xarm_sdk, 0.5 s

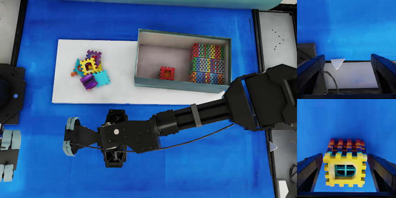R -131 67 29, -1 2 -100, 100 -1 -1, 58. L -160 347 129, -1 -2 -100, -100 2 1, 58. Camera -130 10 655, 20 -5 -98, 1 -100 6
right.set_servo_cartesian([-130.8, 67.3, 29.4, -179.2, -1.0, 89.2])
right.set_gripper_position(806)
left.set_servo_cartesian([-160.5, 346.6, 129.4, 179.5, -0.9, -91.1])
left.set_gripper_position(794)

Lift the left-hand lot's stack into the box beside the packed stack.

right.set_servo_cartesian([-130.0, 62.0, 11.8, -179.7, 1.0, 88.8])
right.set_gripper_position(801)
left.set_servo_cartesian([-160.5, 346.5, 129.4, 179.5, -0.9, -91.1])
left.set_gripper_position(798)
